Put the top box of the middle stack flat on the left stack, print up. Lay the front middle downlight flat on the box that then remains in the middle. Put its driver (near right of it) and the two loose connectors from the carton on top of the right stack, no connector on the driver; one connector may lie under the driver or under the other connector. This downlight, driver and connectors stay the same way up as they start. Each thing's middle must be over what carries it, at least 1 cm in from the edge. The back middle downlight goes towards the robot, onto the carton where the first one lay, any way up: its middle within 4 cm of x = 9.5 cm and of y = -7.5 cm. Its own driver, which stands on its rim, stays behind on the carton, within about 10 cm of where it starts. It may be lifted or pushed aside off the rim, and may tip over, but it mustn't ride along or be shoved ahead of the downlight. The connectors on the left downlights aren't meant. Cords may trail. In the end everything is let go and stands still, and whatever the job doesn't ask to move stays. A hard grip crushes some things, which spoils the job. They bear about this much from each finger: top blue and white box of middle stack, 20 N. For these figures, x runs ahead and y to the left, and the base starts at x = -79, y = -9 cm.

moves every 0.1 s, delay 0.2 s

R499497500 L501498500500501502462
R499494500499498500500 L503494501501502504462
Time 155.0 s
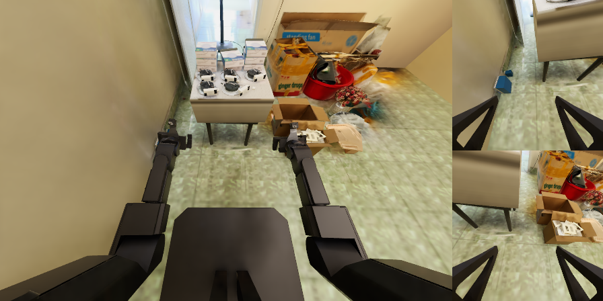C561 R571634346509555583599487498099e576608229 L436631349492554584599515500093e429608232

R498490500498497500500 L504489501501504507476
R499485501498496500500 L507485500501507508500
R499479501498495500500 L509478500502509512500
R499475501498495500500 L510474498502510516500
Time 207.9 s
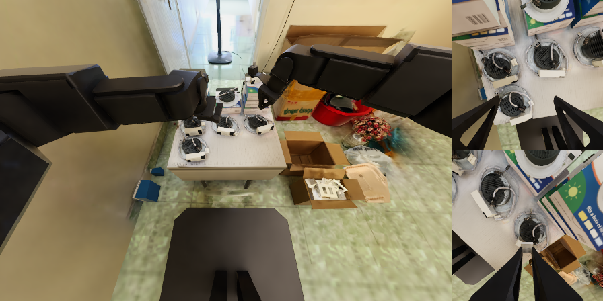C560 R532587355483597515568500573014e601527300 L481592335506595530598500481094e411536302

R499479541502514502500e480481512 L529522507497498501500
R504483540502513500500 L525519506497499500500
R505492537501514500500 L519517503
R504496535501514500500 L512513504
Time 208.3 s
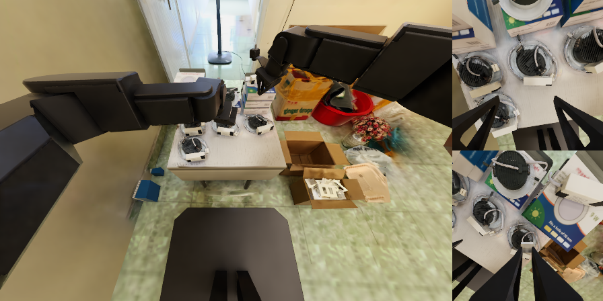C560 R531582367485597519579500561015e594524304 L491597337505596527598500481094e421540306

R502495532501513500500 L511511503
R501492520502508501500 L509508501
R502495516502506501500 L505506500
R503497516502506501500e490493504 L502505501
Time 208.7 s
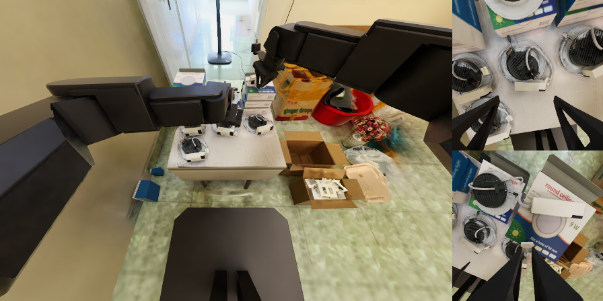C560 R532584377489597521587500549015e587524307 L494600338505596526598500482094e425542307

R501499516501506501500e488493505 L502505501
R502500510501503499500 L502505501
R501498507 L502505500
R502500505 L503503500
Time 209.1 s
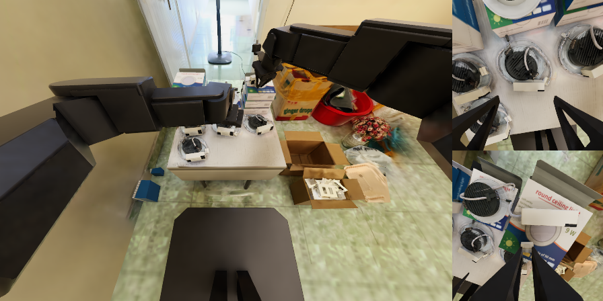C560 R532586381489597522590500543015e584523308 L494600338505596526598500482094e425542307

R501503504 L503501500
R500503503
R499506502
R499506500
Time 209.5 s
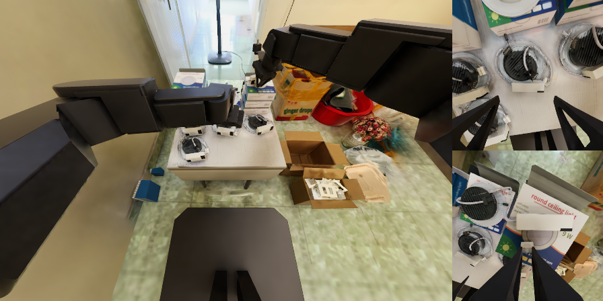C560 R533587382489597524591500542015e583524309 L495601338505597526598500482094e426543307

R500504500
hold
hold
hold
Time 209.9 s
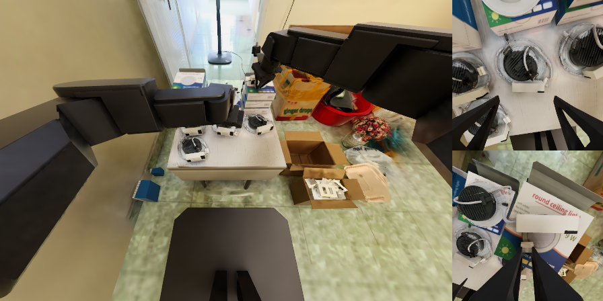C560 R533588382489597523591500542015e582524309 L495601338505597526598500482094e426543307

hold
R500499500500500500520
R500499500500500500520
R501489497500500500513 L502507502
R503480494 L503514505499501500500
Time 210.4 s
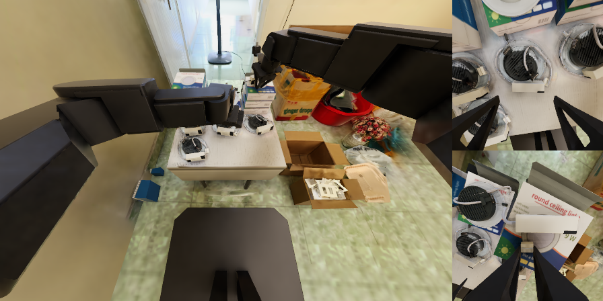C560 R533588382490597523591500542032e583524309 L495602338505596526598500482094e426544307

R508473485 L502519504
R516467480503501501500 L499519504
R518471481503501502500 L499514502
R513482480 L500511501
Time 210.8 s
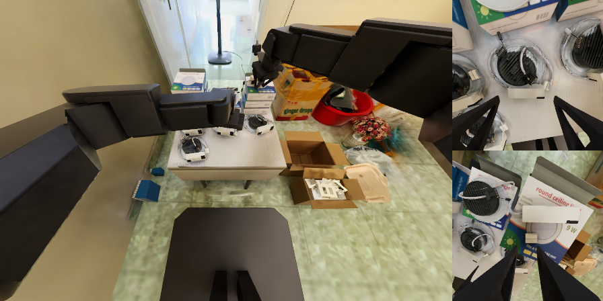C560 R536582376491597523591499540033e588522306 L496608339505597525598500481094e427547306

R509489480501499501500 L501507502
R510491481501500501500e520491489 L500506502
R510492485e518490490 L499505502
R511492488 L500504502
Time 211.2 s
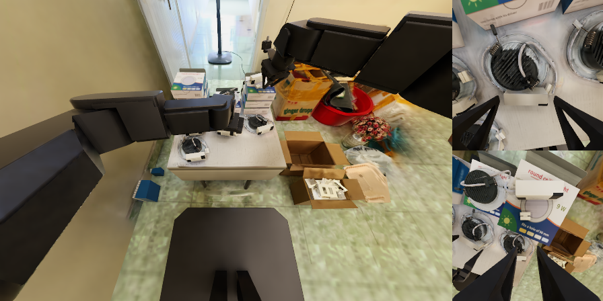C560 R539580369489597523592501540033e597520303 L496612339505597524598500481094e428549306

R507492493 L500502501
R506494494501501500500
R507494494 L500498502
R509494492 L500498502
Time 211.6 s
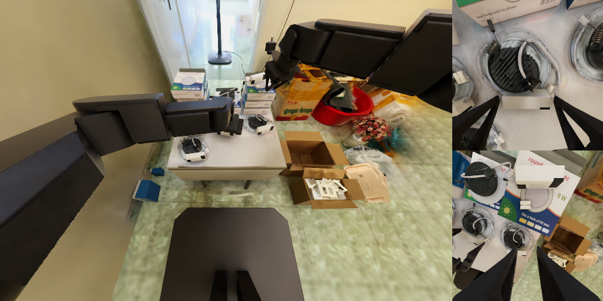C560 R541580366490597524592500540033e600519301 L496613339505597524598500481094e428550305

R510494493 L500498502
R509495493
R507495494
R506495496e506491496
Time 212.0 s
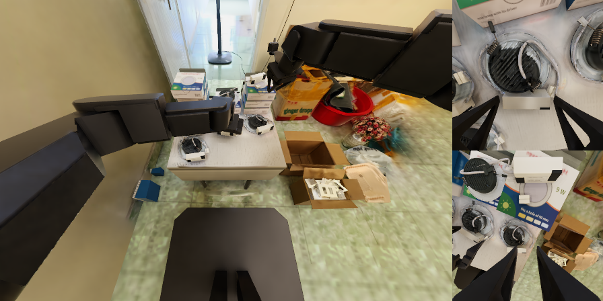C560 R542579364490597524592500539033e602519300 L496613339505597524598500481094e428550305

R505495498e504491497
R506493501
R505493501
R505494501
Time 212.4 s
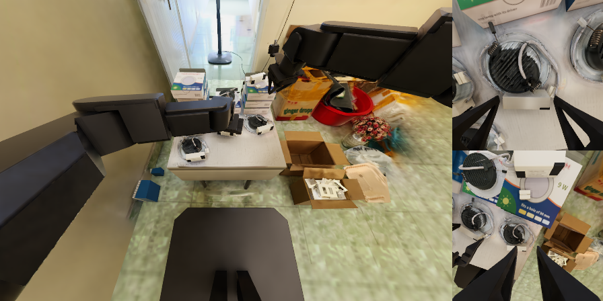C560 R543580362490597523592500540033e603518299 L496613339505597524598500481094e428550305

R504495501
R502497501
hold
hold
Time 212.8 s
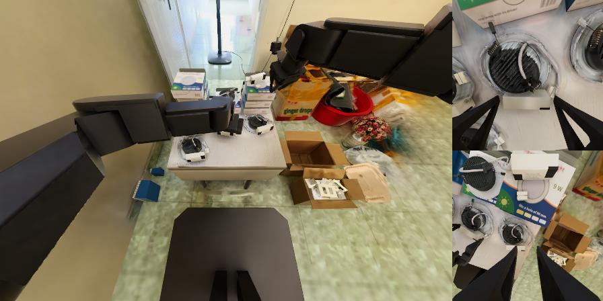C560 R544578363490596524592500539033e603517299 L496613339505597524598500481094e428550305

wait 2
L500501500500501500495
L500500500500501500495
L499500500500500501490
L499501500500500501490
L500501499500500500490
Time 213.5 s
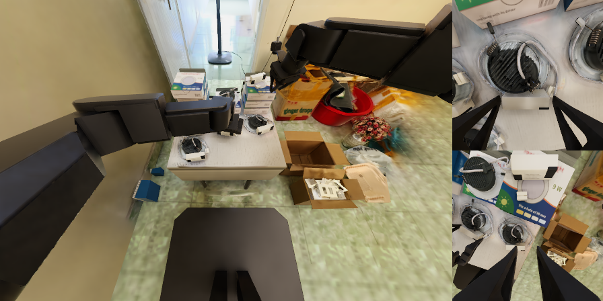C560 R544578363490596524592500539033e603517299 L496613339505597525598500481084e428550305

L500501499500500500490
L500501499500500500490
L500501499500500500490
L500501500500500500490
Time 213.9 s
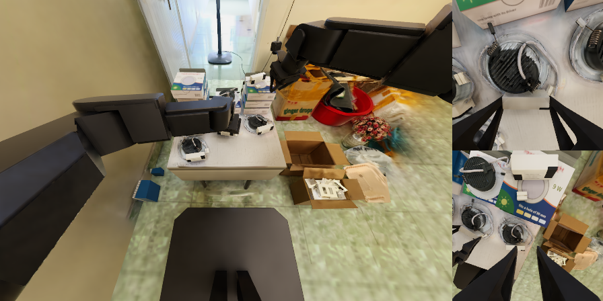C560 R544578363490596524592500539033e603517298 L496613339505597525598500481071e428550305

L499501500500500500495
L500501500500500500495
L500500500500500500495
L500500500500500500505
